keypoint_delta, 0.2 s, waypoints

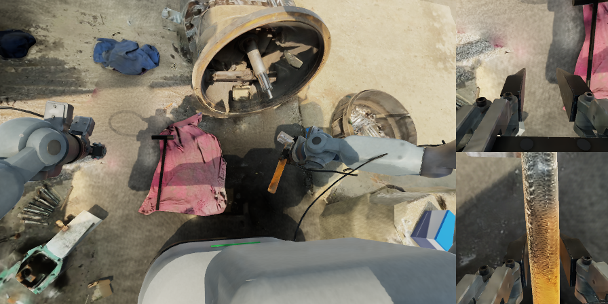R 446 943 208, 4 100 6, 91 -1 -41, 28. L -213 753 170, 9 97 21, 99 -8 -7, 30. Camera 1028, 21 95 23, 98 -22 0

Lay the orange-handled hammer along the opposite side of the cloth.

R424514493523500485474500514 L500500500505499500496500500
